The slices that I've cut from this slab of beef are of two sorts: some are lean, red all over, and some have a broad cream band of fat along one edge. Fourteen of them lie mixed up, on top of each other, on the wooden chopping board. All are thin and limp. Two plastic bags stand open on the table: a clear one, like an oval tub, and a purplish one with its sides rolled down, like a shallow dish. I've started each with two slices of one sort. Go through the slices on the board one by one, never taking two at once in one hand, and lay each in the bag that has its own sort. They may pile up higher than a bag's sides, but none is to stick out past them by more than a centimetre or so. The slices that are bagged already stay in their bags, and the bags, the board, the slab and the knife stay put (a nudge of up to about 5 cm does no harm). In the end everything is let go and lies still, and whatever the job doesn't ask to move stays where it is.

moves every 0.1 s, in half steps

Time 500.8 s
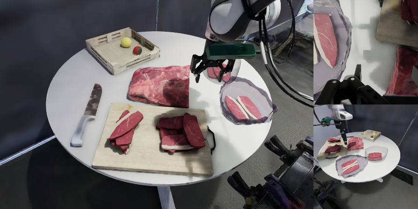C545 R551618397501600495401500488080e606481322

R474490405509494501500
R474492407509494501500
R475494409509494501500
R475496409509494501500
R476498411509494501500
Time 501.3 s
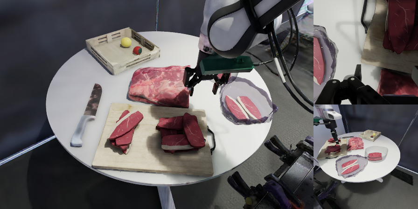C545 R543618380501600495401500483080e606478316

R487496437509496501500
R489500443509498501500
R491502450509498501500
R492504452509500501500
R495502461510500503500
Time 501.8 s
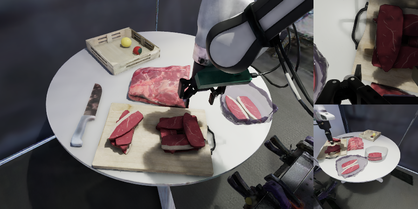C545 R539619370502600495402501480080e606477312

R498504469510500503500
R500506477510500503500
R501508478509502501500
R500510481509502501500
R498510482510502503500
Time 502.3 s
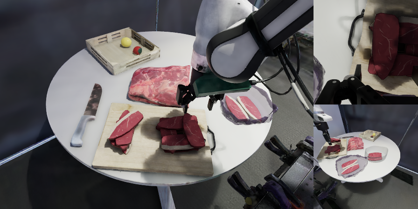C545 R538621366502600496402501480080e605477311

R499512484508500504500
R499514484507500502500
R499516485507502502500
R499512492507502502500
R501510496507502502500
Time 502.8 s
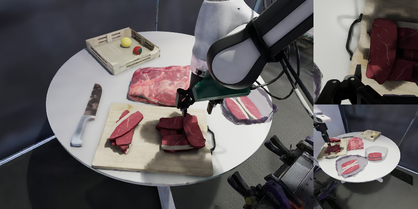C545 R537623363502600496402501480080e604477311

R499508498508500504500
R500508500508500504500
R502508499507500502500
R502508499507500502500
R501506497505502502500
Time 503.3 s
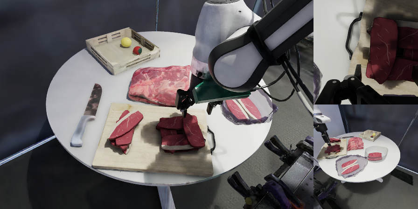C545 R537623363501600498402501480080e604477311

R501504497
hold
hold
R501496502
R501496502
R501496502
R501496502
R501496502
R501496502
R501496502
R501496502
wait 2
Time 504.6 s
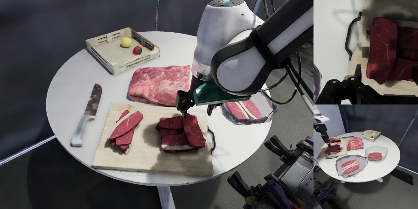C545 R537624363500600499402500481080e604477311

hold
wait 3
R500522494
R499544490
R498560488
R496570489
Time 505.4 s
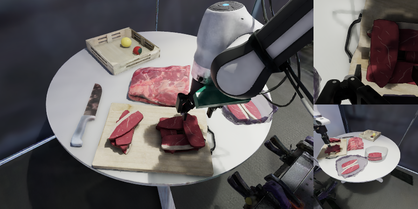C545 R537627362500600499402500480080e603478312

R495568491
R492552496
R490544497
R489538499
R490536501
